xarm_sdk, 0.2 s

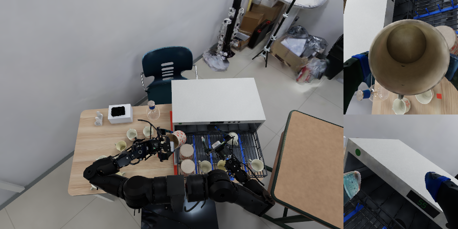R 297 -190 295, 88 46 5, 39 -80 46, 79. L 252 4 328, 38 -75 -54, -83 -2 -56, 81. Camera -129 16 1263, 50 -2 -87, -7 -100 -2
right.set_servo_cartesian([296.8, -190.1, 295.4, 83.3, -62.5, 123.6])
right.set_gripper_position(735)
left.set_servo_cartesian([251.8, 4.0, 328.2, -134.0, -39.4, -121.9])
left.set_gripper_position(752)

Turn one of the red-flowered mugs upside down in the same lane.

right.set_servo_cartesian([289.9, -148.2, 336.2, 71.1, -49.5, 146.5])
right.set_gripper_position(744)
left.set_servo_cartesian([238.4, 21.9, 340.7, -121.6, -29.7, -140.4])
left.set_gripper_position(371)
